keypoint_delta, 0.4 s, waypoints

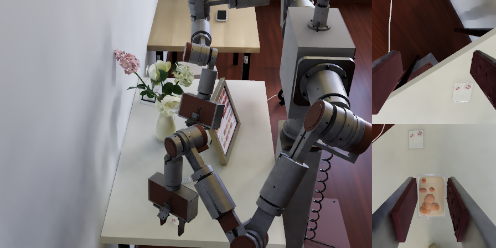R 25 1095 1379, -21 89 -40, -76 11 64, 26. L -42 1168 1070, -3 100 -4, -79 0 61, 61. Camera 1289, 0 59 81, 100 0 0

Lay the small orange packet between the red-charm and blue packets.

R468621438481502508487494500 L500500501505500497497500502
